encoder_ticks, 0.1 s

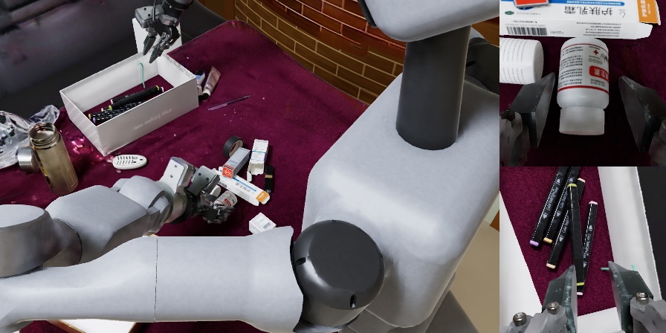R joints -127 -64 67 56 69 -10 -44, 742 -188 153, 39 29 -87, 92 -21 34, 27. L joints 137 49 -73 -112 -68 1 17, 360 -15 24, 0 -72 -70, -100 0 0, 48. Camera -109 495 899, 41 -53 -74, -79 -61 0
608,1317,2809,2680,2835,1937,1551,27,3606,2603,1214,779,1276,2056,2247,48

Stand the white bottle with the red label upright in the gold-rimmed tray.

608,1317,2809,2680,2835,1937,1551,27,3618,2609,1215,788,1281,2051,2242,44
